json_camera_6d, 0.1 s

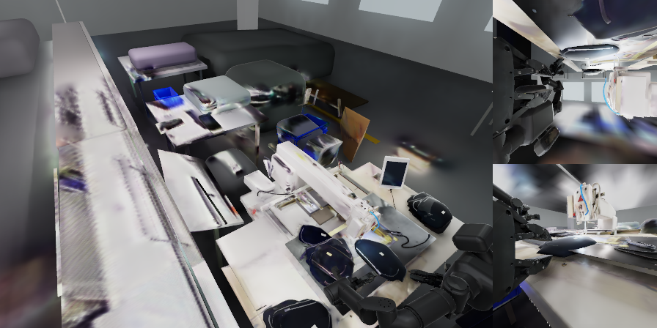R 1012 678 1518, -86 -8 50, 23 82 53, 38. L 696 613 1361, 91 -26 31, 0 -77 -64, 37. Camera 1529, 0 -77 -64
{"right": {"position": [1.012, 0.678, 1.518], "rotation": [0.455, -0.573, 0.682, 0.230, 0.815, 0.531], "gripper": 0.038}, "left": {"position": [0.696, 0.613, 1.361], "rotation": [-0.403, -0.585, 0.703, 0.001, -0.769, -0.639], "gripper": 0.037}}

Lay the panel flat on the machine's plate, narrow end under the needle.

{"right": {"position": [1.028, 0.675, 1.503], "rotation": [0.451, -0.571, 0.686, 0.232, 0.817, 0.528], "gripper": 0.040}, "left": {"position": [0.696, 0.613, 1.361], "rotation": [-0.405, -0.584, 0.703, 0.000, -0.769, -0.639], "gripper": 0.038}}
